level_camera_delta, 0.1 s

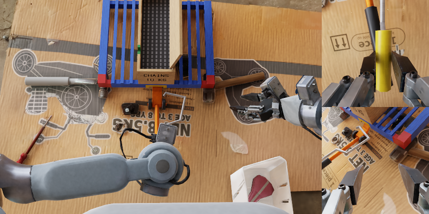R 213 1034 276, -65 71 29, 66 32 68, 50. L -5 1083 117, -2 99 12, 98 4 -22, 20. Camera 1219, 0 97 25, 100 0 0

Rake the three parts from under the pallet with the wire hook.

R500500500500500500501 L525520503506496499480
